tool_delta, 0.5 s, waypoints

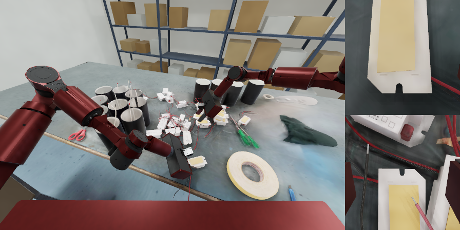R 162 470 514, -41 91 0, 1 0 100, 56. L 82 497 251, 62 77 15, 25 0 -97, 69. Base. Head 0 42. Camera 548, 0 67 74, 100 -1 0

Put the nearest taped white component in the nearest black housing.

R497500519499500501501 L500500500500500500498 B500500500 E500499
